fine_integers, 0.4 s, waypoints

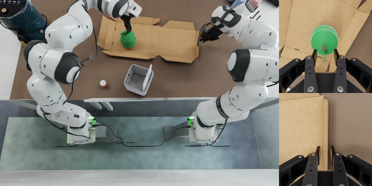R 521 -425 62, 5 38 -93, -12 -92 -38, 24. L 538 86 175, -1 0 -100, -97 -26 1, 43. Camera -156 16 1131, 27 0 -96, -1 -100 0
52097,-42470,6193,-27485,1802,-322,2435,53822,8567,17476,24859,-19144,-73,4270

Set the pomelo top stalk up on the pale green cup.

52097,-42470,6193,-27487,1805,-325,2433,53954,8766,13635,24866,-19118,-70,4272
